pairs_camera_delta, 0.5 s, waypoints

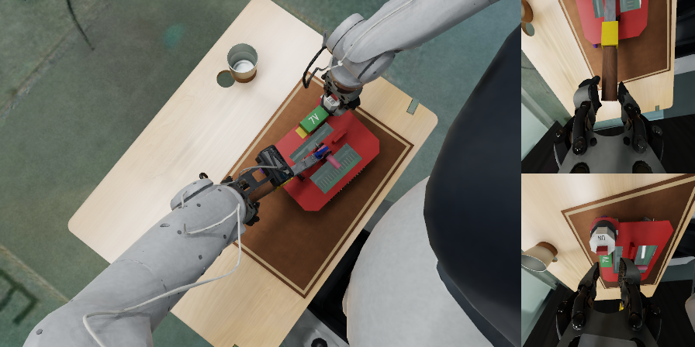R 169 -165 995, -1 18 98, 67 73 -13, 33. L -23 49 888, 22 -8 97, 58 81 -7, 28. Camera 1109, 0 -17 -98

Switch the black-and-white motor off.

R: position x=+11 y=+121 z=-38 rotation rx=+0.4 ry=+3.5 rz=+18.8 grip=+1 | L: position x=-10 y=+61 z=+79 rotation rx=+13.2 ry=+14.8 rz=-10.8 grip=-6
